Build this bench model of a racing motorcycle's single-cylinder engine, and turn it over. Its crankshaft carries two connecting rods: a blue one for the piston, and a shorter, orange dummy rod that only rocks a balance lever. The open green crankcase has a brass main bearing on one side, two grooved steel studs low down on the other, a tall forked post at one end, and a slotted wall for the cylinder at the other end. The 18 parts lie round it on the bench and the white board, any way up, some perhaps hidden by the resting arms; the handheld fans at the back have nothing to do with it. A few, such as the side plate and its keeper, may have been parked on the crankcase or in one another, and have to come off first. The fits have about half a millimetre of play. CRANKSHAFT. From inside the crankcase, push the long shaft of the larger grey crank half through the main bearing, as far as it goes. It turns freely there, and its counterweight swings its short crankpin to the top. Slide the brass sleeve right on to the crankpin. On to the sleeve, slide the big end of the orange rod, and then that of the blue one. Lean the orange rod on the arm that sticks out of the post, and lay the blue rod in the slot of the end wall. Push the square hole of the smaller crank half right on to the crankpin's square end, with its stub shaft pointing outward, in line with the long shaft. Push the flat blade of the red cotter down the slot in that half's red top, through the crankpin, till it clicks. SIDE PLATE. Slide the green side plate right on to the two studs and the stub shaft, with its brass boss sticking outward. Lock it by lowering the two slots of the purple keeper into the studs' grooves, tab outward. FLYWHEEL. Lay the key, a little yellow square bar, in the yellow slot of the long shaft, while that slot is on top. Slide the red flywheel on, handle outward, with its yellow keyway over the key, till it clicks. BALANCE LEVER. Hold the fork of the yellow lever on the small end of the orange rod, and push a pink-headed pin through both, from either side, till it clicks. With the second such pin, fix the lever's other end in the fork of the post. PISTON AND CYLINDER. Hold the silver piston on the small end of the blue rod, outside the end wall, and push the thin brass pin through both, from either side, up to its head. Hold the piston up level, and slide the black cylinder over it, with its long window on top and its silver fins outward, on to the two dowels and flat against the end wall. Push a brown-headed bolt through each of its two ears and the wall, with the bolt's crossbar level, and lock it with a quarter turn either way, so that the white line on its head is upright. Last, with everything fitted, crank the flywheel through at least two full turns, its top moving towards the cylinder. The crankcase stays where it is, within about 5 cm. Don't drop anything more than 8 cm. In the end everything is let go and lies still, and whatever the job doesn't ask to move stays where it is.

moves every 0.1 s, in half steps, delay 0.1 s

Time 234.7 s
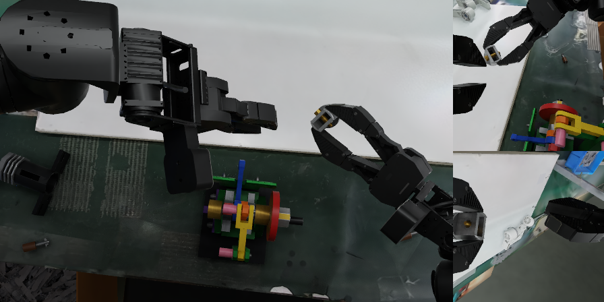C579 R542682295433526569542437565040e602673164 L519668289563577506423564493024e404593262

R500496502 L530500519483468494500
L528500517483466494500
L526500513485466494500e505516510
L523506508489478495500e507520513
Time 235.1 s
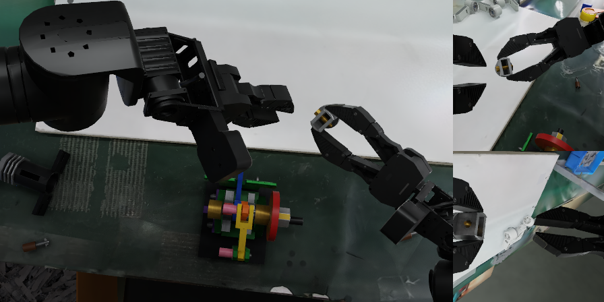C579 R543682295433526569543437565040e599675164 L525668294565575514432565467024e406594263

Re476516499 L522510502494490497500
Re474518499 L516512502496494498500
L514508502496494498500
L511508505496494498500
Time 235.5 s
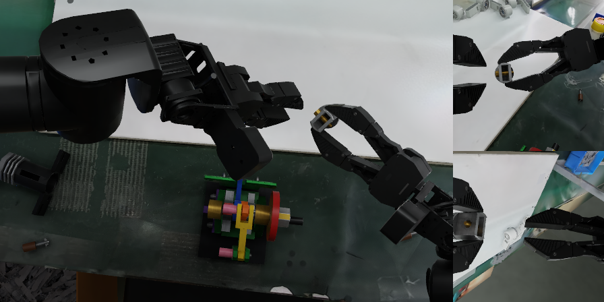C579 R542682295433526569543437565040e597677164 L529670295565574516436565458024e408596265

L510506503
L510506503498496498500
Re476514501 L512506503498494498500
Re474516501 L508506503
